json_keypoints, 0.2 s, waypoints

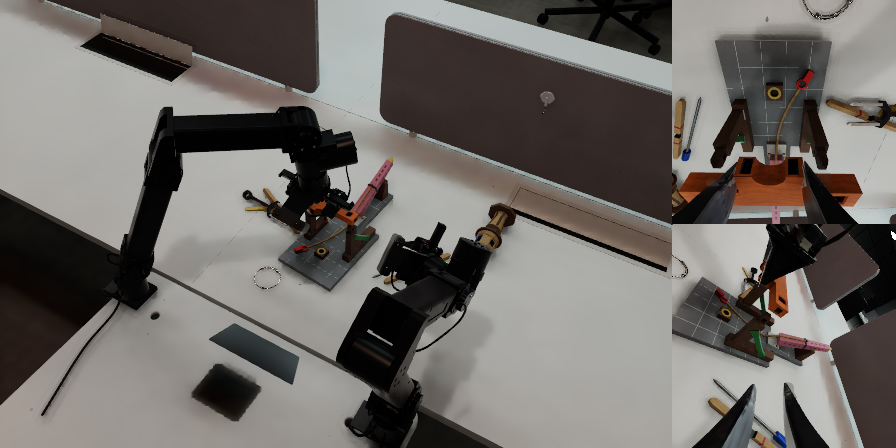R 277 -174 151, 41 85 -31, 70 -8 71, 21. L 291 15 146, 16 -1 -99, 11 99 0, 48. Camera -491 -472 1125, 58 33 -74, 50 -86 0
{"right": {"points": [227.6, -276.0, 188.2, 262.8, -171.9, 135.9, 291.9, -175.2, 165.2]}, "left": {"points": [271.1, 16.9, 264.4, 294.3, 48.8, 146.2, 287.2, -18.5, 146.0]}}

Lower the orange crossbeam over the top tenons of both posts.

{"right": {"points": [227.5, -276.1, 188.3, 262.8, -171.9, 135.9, 292.0, -175.3, 165.5]}, "left": {"points": [271.9, 15.2, 261.4, 293.0, 25.7, 143.1, 290.6, 2.6, 142.9]}}
